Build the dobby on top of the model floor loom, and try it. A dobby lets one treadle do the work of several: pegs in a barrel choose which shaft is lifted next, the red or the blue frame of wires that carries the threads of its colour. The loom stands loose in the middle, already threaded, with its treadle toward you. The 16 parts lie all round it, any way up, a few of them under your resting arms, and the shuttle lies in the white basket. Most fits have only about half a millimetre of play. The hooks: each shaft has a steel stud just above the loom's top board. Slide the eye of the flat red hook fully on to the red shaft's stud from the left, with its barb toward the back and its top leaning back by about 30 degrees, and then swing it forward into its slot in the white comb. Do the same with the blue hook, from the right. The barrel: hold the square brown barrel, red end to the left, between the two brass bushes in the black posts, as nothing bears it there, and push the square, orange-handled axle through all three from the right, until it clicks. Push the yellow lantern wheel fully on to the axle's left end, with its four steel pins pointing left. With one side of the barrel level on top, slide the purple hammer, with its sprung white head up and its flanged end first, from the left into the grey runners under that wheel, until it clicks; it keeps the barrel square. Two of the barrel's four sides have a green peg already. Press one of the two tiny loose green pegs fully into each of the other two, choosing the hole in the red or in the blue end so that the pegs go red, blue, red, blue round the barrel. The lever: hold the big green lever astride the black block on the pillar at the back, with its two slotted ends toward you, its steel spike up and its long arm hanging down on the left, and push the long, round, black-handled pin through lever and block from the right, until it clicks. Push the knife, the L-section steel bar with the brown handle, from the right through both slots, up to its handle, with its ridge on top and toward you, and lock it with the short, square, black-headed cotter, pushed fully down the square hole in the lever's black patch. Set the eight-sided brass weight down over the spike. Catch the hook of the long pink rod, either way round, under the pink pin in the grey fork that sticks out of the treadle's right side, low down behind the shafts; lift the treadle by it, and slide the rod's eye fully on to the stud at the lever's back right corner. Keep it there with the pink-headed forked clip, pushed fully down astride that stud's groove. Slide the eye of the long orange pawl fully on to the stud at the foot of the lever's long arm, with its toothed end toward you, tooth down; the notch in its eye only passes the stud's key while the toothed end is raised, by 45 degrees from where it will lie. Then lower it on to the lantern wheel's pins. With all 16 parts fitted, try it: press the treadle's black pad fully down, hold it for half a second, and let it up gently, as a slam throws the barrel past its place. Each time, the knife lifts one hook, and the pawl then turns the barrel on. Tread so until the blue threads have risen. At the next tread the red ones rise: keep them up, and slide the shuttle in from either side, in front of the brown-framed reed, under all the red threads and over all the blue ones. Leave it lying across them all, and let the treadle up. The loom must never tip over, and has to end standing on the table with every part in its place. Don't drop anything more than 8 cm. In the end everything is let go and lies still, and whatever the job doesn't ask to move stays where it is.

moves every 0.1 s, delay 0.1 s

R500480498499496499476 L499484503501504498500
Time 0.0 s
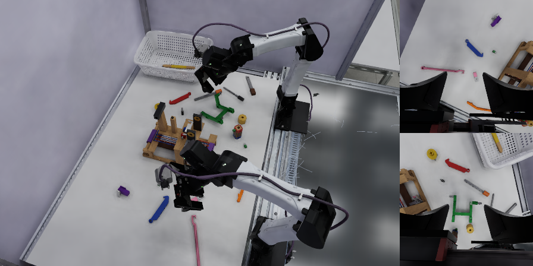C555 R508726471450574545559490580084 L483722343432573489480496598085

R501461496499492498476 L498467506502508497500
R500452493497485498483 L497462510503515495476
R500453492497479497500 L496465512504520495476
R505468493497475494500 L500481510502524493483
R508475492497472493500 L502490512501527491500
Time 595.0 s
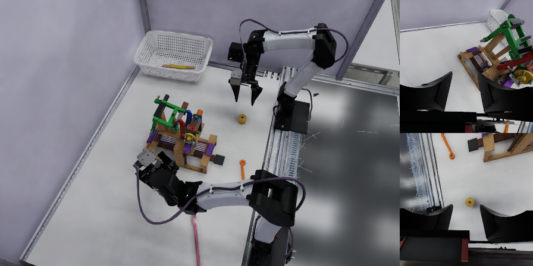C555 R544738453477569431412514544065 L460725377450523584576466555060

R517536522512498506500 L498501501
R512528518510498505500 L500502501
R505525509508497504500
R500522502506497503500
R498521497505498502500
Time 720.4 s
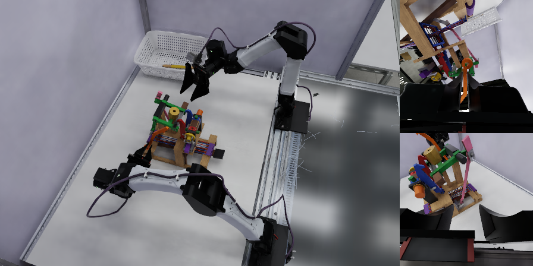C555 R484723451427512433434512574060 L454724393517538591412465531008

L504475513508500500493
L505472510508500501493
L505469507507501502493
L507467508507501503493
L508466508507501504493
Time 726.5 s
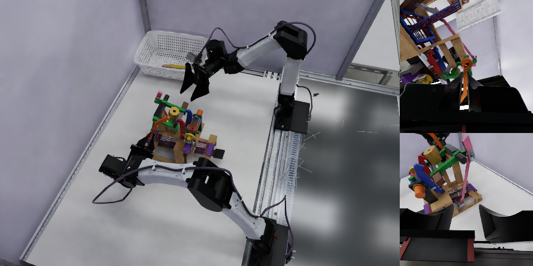C555 R484723451427512433434512574060 L455719401517532593411465528008

L503497503
L503497503
L503497503
L503496503
L503496502
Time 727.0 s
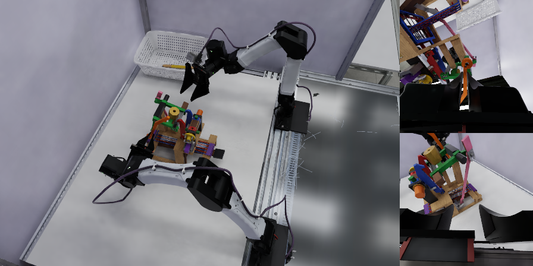C555 R484723451427512433434512574060 L455720401516532593411465528008

L503496502
L503496502
L503496502
L503496502
L502496502
L502496502
L502497501
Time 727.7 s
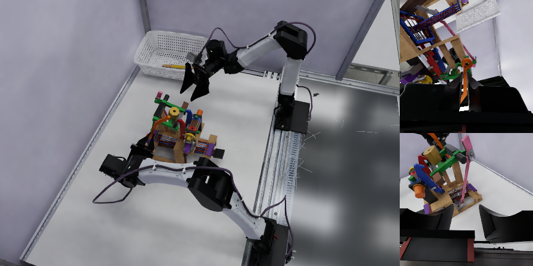C555 R484723451427512433434512574060 L455720401516533593411464528008

L502497501
L502497501
L502497501
L502497501
L502497501
L502497501
L502497501
L502497501
L502497501
L502497501
L502497501
L502497501
L502497501
L502497501
L501497500
L500497498501500500493
L499497497
L499498496
L499498495
L498498493500500500493
L498498494
L499497494501500500493
L498496494502501501493
L498496494503501501493
L498496494503501501493
L498496494503501500493
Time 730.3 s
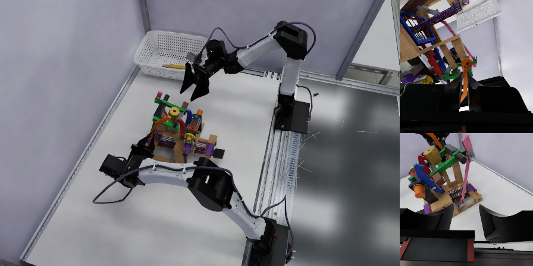C555 R484723451427512433434512574060 L456720401516533593411464528008

L498496494503501500493
L498496494503501500493
L498496495503501500493
L497496495
L497497496
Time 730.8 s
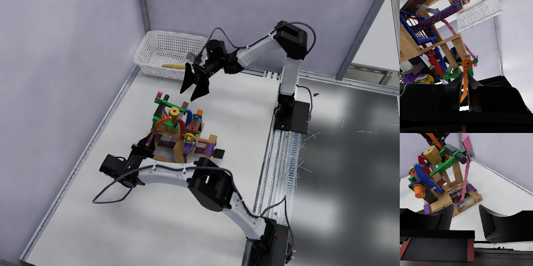C555 R484723451427512433434512574060 L456719401517532593412463529008

L496500497
L495503497
L495505498
L495505498
L496506499
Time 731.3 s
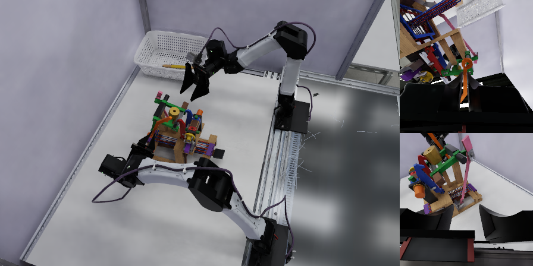C555 R484723451427512433434512574060 L457717401518530594412462529008

L497506500
L497506500
L497507500
L497507499
L497506500
L498505500
L498503499
